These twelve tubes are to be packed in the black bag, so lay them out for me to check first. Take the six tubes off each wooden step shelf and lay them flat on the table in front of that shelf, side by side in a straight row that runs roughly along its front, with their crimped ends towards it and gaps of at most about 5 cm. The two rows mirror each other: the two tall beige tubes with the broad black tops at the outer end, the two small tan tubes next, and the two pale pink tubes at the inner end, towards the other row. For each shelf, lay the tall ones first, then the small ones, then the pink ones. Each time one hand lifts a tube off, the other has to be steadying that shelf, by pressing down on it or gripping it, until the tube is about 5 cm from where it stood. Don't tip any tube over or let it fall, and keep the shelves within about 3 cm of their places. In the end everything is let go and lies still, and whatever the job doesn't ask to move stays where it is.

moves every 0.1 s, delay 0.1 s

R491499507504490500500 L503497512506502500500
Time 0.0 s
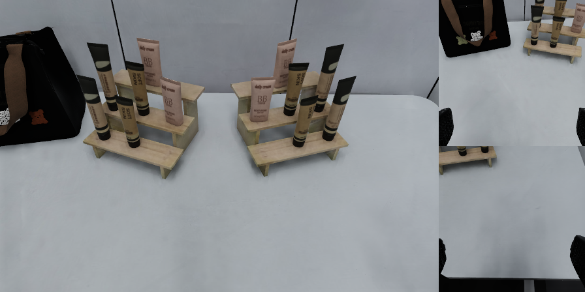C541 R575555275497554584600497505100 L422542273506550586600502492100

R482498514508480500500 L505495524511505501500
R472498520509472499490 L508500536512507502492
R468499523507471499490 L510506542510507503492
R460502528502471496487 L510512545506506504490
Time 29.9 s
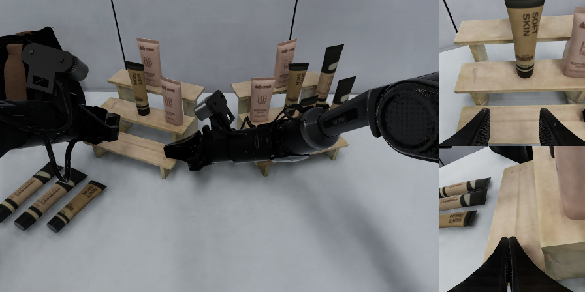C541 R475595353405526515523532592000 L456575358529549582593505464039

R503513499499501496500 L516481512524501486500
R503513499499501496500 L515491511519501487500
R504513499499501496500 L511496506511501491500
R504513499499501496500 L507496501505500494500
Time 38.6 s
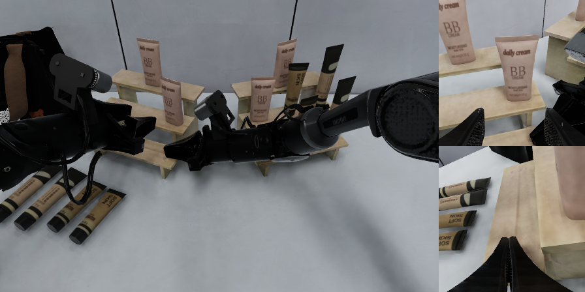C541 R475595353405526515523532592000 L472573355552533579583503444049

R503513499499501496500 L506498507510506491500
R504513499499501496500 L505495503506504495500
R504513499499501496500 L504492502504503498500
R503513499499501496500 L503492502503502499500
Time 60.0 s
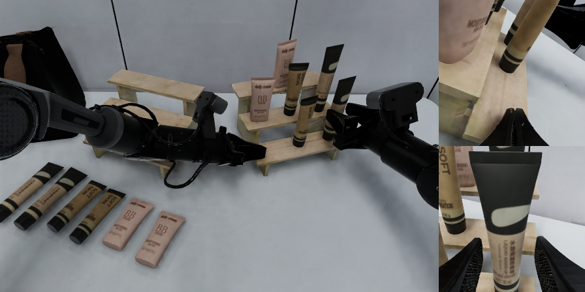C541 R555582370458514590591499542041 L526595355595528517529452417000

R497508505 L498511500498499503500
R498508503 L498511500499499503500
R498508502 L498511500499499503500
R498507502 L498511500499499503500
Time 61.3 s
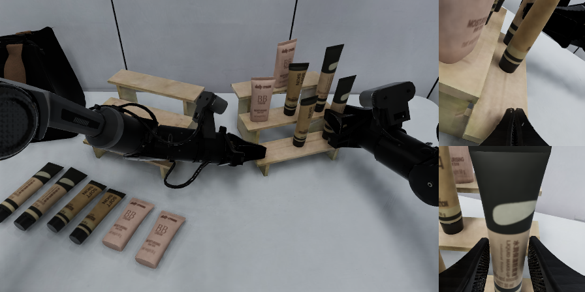C541 R555583371459518589591500542030 L526595355595528517529452417000

R517497479483506484490 L498511500499499503500
R519503479480506481490 L498511500498499503500
R522505480479507479490 L498511500498499503500
R523504481478506480490 L498511500498499502500
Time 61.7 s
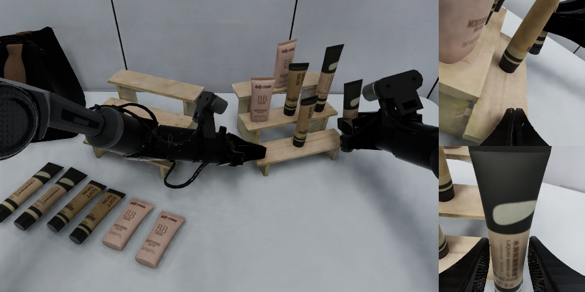C541 R562586363473549583593492536030 L526595355595528517529452417000

R523502482478506482490 L498511500499499503500
R522500484478505484490 L498511500499499503500
R522500484477505485490 L498511500498499502500
R522501484475505487490 L498511500498499503500
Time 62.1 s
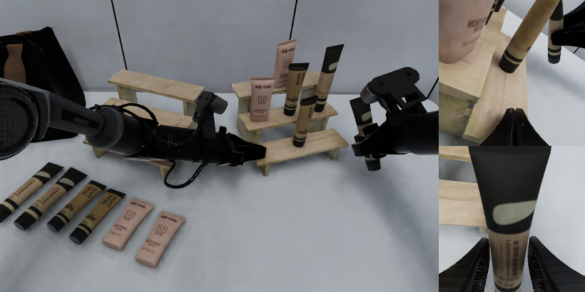C541 R569590356488572568593484533030 L526595355595528517529452417000

R521502483474504489490 L498511500498499503500
R519503482473504492490 L498511500498499502500
R519507481472504494490 L498511500499499503500
R520511479470504496490 L498511499499499503500
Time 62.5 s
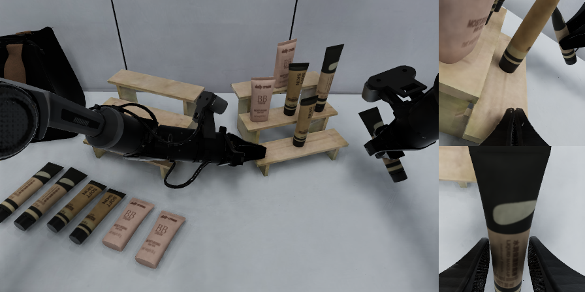C541 R575592350501590543593484533030 L526595355595528517529452417000

R520512479469504497490 L498511500498499503500
R521515469465505499490 L498511500498499503500
R521518460461506500490 L498511500498499502500
R516526465470505501490 L498511500499499503500
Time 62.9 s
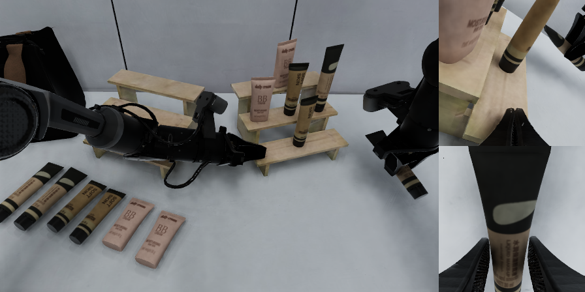C541 R581597341505600506594493532030 L526595355595528517529452417000

R511531475480503502490 L498511500499499503500
R507525489491501502490 L498512500498499503500
R505516498 L498511500498499503500
R504506503 L498511500498499502500
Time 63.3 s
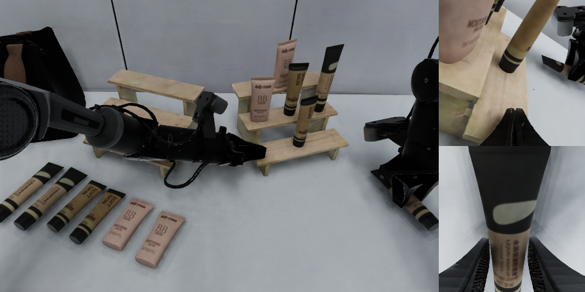C541 R583607331503598480596503529030 L526595355595528517529452417000

R503501505 L498511500499499503500
R503499505 L498511500499499503500
R503498505 L498511500498499503500
R503498504 L498511500498499503500
R504498504 L498511500498499502500
R503498504 L498511500499499503500
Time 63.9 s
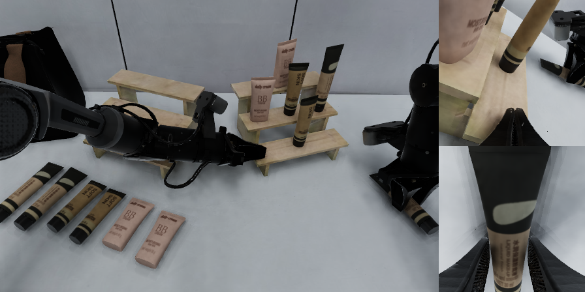C541 R584608332503598480596503529030 L526595355595528517529452417000

R502498503 L498511500499499503500
R501498502 L498511500498499502500
R501498501 L498511500498499503500
R501498501 L498511499498499503500
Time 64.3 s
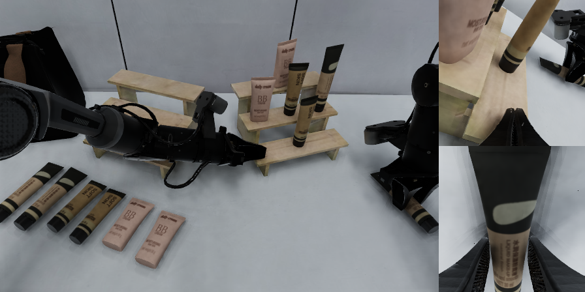C541 R584608332503598481596503529030 L526595355595528517529452417000

L498511500498499502500
L498511500499499503500
L498511500498499503500
R500498501501500500514 L498511500498499503500
R500498500501500500509 L498511500498499502500
R499487500501500500506 L498511500499499503500
R499476499 L498511499499499503500
R495470511511497497500 L498511499498499503500
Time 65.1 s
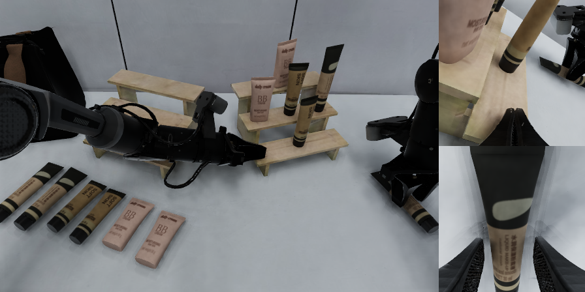C541 R584606333503599484596502529039 L526595355595528517529452417000

R491470521521494495500 L498511500498499503500
R486476523528492494500 L498511500498499503500
R484481523530491494500 L498511500498499503500
R483484520530491497500 L498511500499499503500
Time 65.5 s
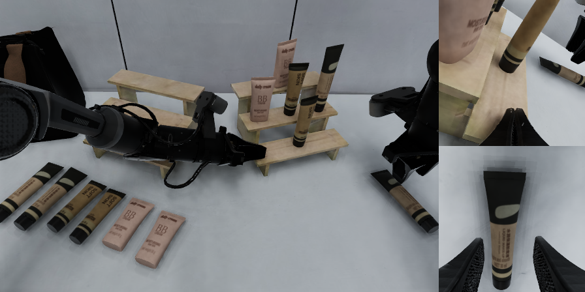C541 R582596340507599508594491534039 L526595355595528517529452417000

R482483520530491499500 L498511500499499503500
R481482521530491502500 L498511500499499503500
R480481521530491504500 L498512500498499503500
R479480521530490507500 L498511499498499503500
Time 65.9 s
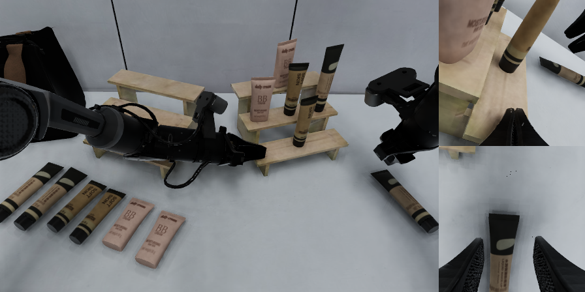C541 R578590347506591541590477537039 L526595355595528517529452417000

R477479521529490509500 L498511500498499502500
R477478520528490512500 L498511500499499503500
R478477519527490514500 L498511500498499503500
R480478518525490517500 L498512499498499503500
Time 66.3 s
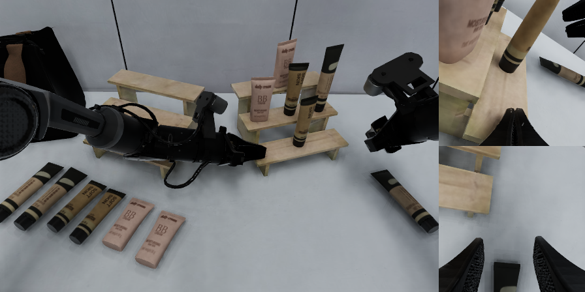C541 R570583355491572569588474539039 L526595355595528517529452417000

R480478517524489518500 L498511500498499503500
R480477518522488521500 L498511500499499503500
R479480518520486521500 L498511500498499502500
R480481518518485522500 L498511500498499503500
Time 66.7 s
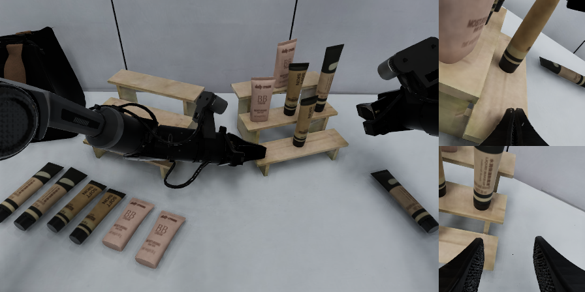C541 R565573363471546584589480542039 L526595355595528517529452417000

R481480519517484523500 L498511500498499503500
R485492514511485522500 L498511500498499502500
R488507509506486520500 L498511500499499503500
R491512503501490513500 L498511500499499503500
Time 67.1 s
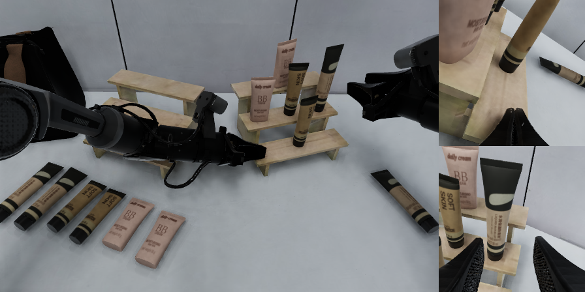C541 R560567369450521584585492553039 L526595355595528517529452417000

R493510500499494507500 L498511500498499503500
R495505499499497503500 L498511500498499503500
R497504499 L498511500498499502500
R498505500 L498511499499499503500
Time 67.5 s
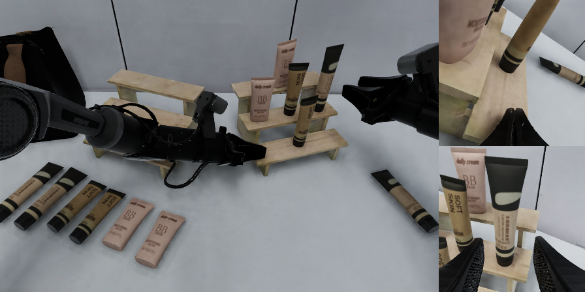C541 R558568369444516581582497557039 L526595355595528517529452417000

R498506500 L498511499499499503500
R498505500 L498512500498499503500
R499503499 L498512500498499503500
L498511500498499502500
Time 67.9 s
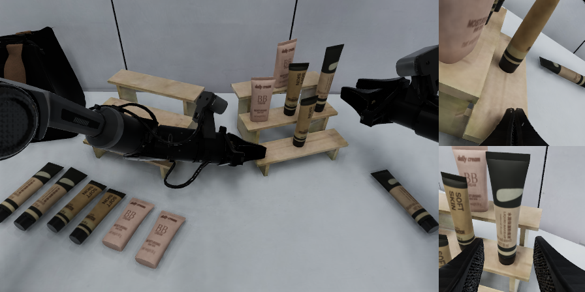C541 R558569369443516580581499558039 L526595355595528517529452417000

L498511500499499503500
L498511499499499503500
L498511500498499503500
R493498515502499500500 L498512500498499503500
R486495530504498500500 L498511500498499502500
R481504531502498501500 L498511499499499503500
